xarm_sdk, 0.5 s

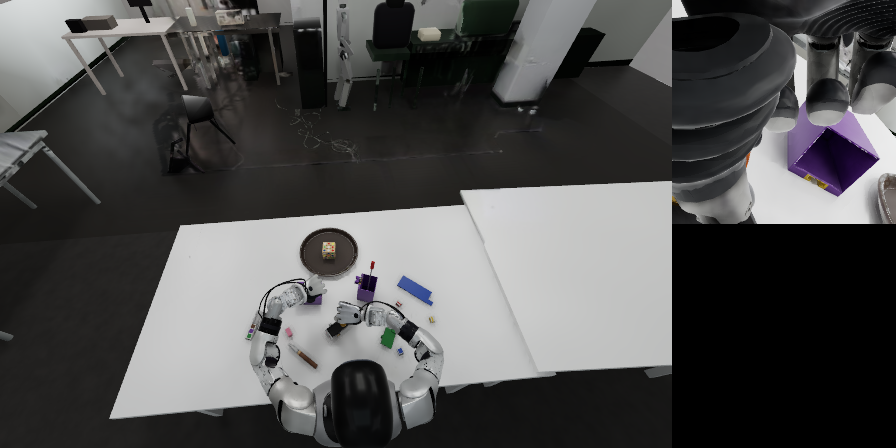R 314 6 62, 44 10 -89, -4 -99 -12, 29, tips -7 -80 131, -8 -122 131, 4 -79 86, 19 -84 84, 33 -87 74. L 368 106 134, 22 13 -97, 52 -85 0, 24, tips -11 78 134, -13 115 134, -1 79 85, 14 83 83, 28 83 77. Camera -73 42 1062, 64 -2 -77, -6 -100 -2
right.set_servo_cartesian([313.7, 5.6, 61.5, -172.0, -25.7, -5.5])
right.set_gripper_position(294)
right.move_thumb(-7.1, -79.6, 131.3)
right.move_index(-8.2, -121.9, 131.2)
right.move_middle(3.8, -79.4, 86.0)
right.move_ring(18.6, -83.6, 83.8)
right.move_little(33.3, -87.4, 73.7)
left.set_servo_cartesian([368.3, 106.5, 133.7, -180.0, -14.6, 31.3])
left.set_gripper_position(236)
left.move_thumb(-11.2, 77.7, 134.1)
left.move_index(-13.3, 114.7, 133.6)
left.move_middle(-1.0, 79.2, 85.1)
left.move_ring(13.9, 82.6, 83.2)
left.move_little(28.3, 82.8, 76.7)

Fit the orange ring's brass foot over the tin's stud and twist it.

right.set_servo_cartesian([314.6, 6.4, 60.4, -171.6, -25.8, -5.1])
right.set_gripper_position(0)
right.move_thumb(-7.1, -79.5, 131.4)
right.move_index(-8.3, -122.6, 131.3)
left.set_servo_cartesian([368.2, 106.4, 133.7, -180.0, -14.7, 31.2])
left.set_gripper_position(279)
left.move_thumb(-11.0, 78.5, 133.8)
left.move_index(-13.3, 114.6, 133.6)
